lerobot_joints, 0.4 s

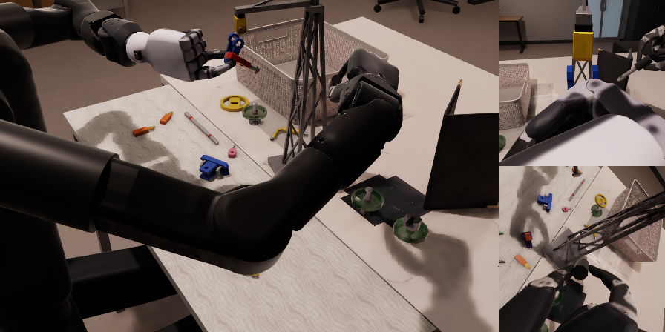R joints -62 -48 35 29 8 -20 27, 553 -139 278, 4 73 -69, 74 44 51, 16, tips 6 97 169, 8 138 178, -12 101 122, -23 102 121, -37 101 123. L joints -68 46 -67 -35 110 -5 -12, 432 12 290, 95 -19 -23, -19 -98 3, 31, tips 29 107 163, 31 162 168, 30 111 106, 50 114 101, 65 118 97. Camera 47 -779 683, 39 72 -58, 88 -48 -1
{"right_j1.pos": -62.4, "right_j2.pos": -48.2, "right_j3.pos": 34.7, "right_j4.pos": 28.7, "right_j5.pos": 8.0, "right_j6.pos": -20.0, "right_j7.pos": 27.3, "right_grip.pos": 18, "right_thumb_x.pos": 6.2, "right_thumb_y.pos": 97.3, "right_thumb_z.pos": 169.0, "right_index_x.pos": 8.5, "right_index_y.pos": 138.2, "right_index_z.pos": 177.9, "right_middle_x.pos": -12.3, "right_middle_y.pos": 101.2, "right_middle_z.pos": 122.1, "right_ring_x.pos": -23.1, "right_ring_y.pos": 101.7, "right_ring_z.pos": 121.4, "right_little_x.pos": -36.9, "right_little_y.pos": 101.0, "right_little_z.pos": 123.2, "left_j1.pos": -67.6, "left_j2.pos": 45.8, "left_j3.pos": -67.3, "left_j4.pos": -35.1, "left_j5.pos": 109.7, "left_j6.pos": -4.6, "left_j7.pos": -12.3, "left_grip.pos": 32, "left_thumb_x.pos": 29.1, "left_thumb_y.pos": 107.1, "left_thumb_z.pos": 163.1, "left_index_x.pos": 30.8, "left_index_y.pos": 161.6, "left_index_z.pos": 167.7, "left_middle_x.pos": 30.1, "left_middle_y.pos": 111.3, "left_middle_z.pos": 106.4, "left_ring_x.pos": 49.6, "left_ring_y.pos": 114.1, "left_ring_z.pos": 101.2, "left_little_x.pos": 65.3, "left_little_y.pos": 117.7, "left_little_z.pos": 96.8}

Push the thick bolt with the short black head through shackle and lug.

{"right_j1.pos": -59.5, "right_j2.pos": -45.1, "right_j3.pos": 31.2, "right_j4.pos": 31.9, "right_j5.pos": 22.2, "right_j6.pos": -25.4, "right_j7.pos": 33.0, "right_grip.pos": 0, "right_thumb_x.pos": 6.2, "right_thumb_y.pos": 97.2, "right_thumb_z.pos": 169.0, "right_index_x.pos": 8.5, "right_index_y.pos": 138.2, "right_index_z.pos": 177.9, "right_middle_x.pos": -12.3, "right_middle_y.pos": 101.2, "right_middle_z.pos": 122.0, "right_ring_x.pos": -23.1, "right_ring_y.pos": 101.7, "right_ring_z.pos": 121.4, "right_little_x.pos": -36.9, "right_little_y.pos": 101.0, "right_little_z.pos": 123.2, "left_j1.pos": -67.6, "left_j2.pos": 45.8, "left_j3.pos": -67.3, "left_j4.pos": -35.1, "left_j5.pos": 109.7, "left_j6.pos": -4.6, "left_j7.pos": -12.3, "left_grip.pos": 16, "left_thumb_x.pos": 29.1, "left_thumb_y.pos": 106.3, "left_thumb_z.pos": 163.3, "left_index_x.pos": 30.8, "left_index_y.pos": 161.7, "left_index_z.pos": 167.7, "left_middle_x.pos": 30.1, "left_middle_y.pos": 111.3, "left_middle_z.pos": 106.3, "left_ring_x.pos": 49.6, "left_ring_y.pos": 114.1, "left_ring_z.pos": 101.2, "left_little_x.pos": 65.3, "left_little_y.pos": 117.7, "left_little_z.pos": 96.8}
